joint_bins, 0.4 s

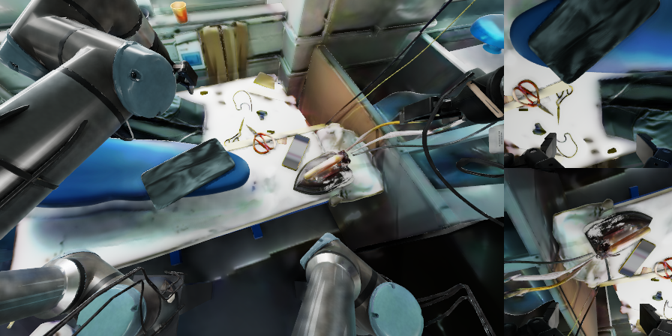R joints 45 -126 111 -95 -71 -42, 373 -372 402, 45 0 -89, 0 100 0, 87. L joints 61 -98 99 -108 -84 -20, 521 202 362, 32 -6 -95, 14 99 -1, 87. Camera 73 -1 751, 47 0 -88, -1 -100 -1

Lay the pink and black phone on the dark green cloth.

128 128 128 128 128 128 255 109 172 105 122 123 123 254
